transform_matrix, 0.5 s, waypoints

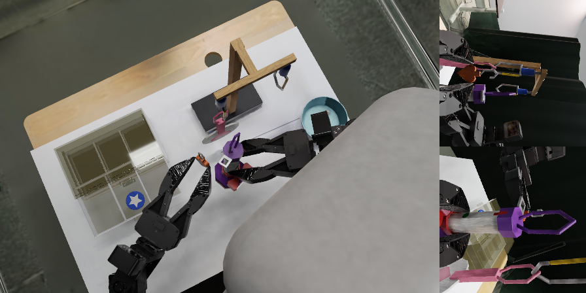R 244 -8 206, 30 90 -30, 91 -37 -20, 30. L 261 57 276, 54 -84 8, -84 -53 9, 29. Camera 157 65 1023, 16 -8 -98, -44 -90 0
right matrix: 0.288 0.909 0.302 0.244 0.214 -0.368 0.905 -0.008 0.934 -0.196 -0.300 0.206; gripper: 0.030
left matrix: 0.031 -0.844 0.535 0.261 0.120 -0.528 -0.840 0.057 0.992 0.090 0.084 0.276; gripper: 0.029

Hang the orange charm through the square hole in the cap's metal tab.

right gripper: 0.000
left matrix: 0.023 -0.845 0.534 0.264 0.116 -0.528 -0.841 0.043 0.993 0.081 0.085 0.276; gripper: 0.000
